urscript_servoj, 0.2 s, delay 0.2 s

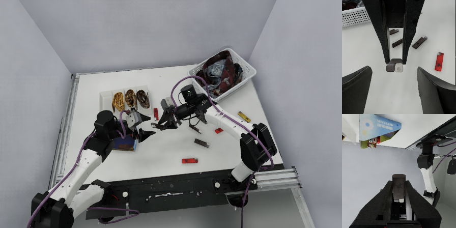R joints 32 93 69 -18 -67 -44, 250 20 205, -24 93 -27, -96 -26 -6, 22. L joints -25 61 40 8 49 13, 239 62 240, 26 -95 -15, -96 -26 -5, 66. Camera -128 -1 987, 48 -3 -87, -9 -100 -2
servoj([0.5519, 1.6200, 1.1966, -0.3144, -1.1686, -0.7627]) # right
rq_move(193) # right
servoj([-0.4286, 1.0591, 0.6948, 0.1337, 0.8623, 0.2225]) # left
rq_move(72) # left

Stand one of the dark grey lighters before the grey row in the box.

servoj([0.5522, 1.6238, 1.1984, -0.3177, -1.1617, -0.7617]) # right
rq_move(222) # right
rq_move(215) # left
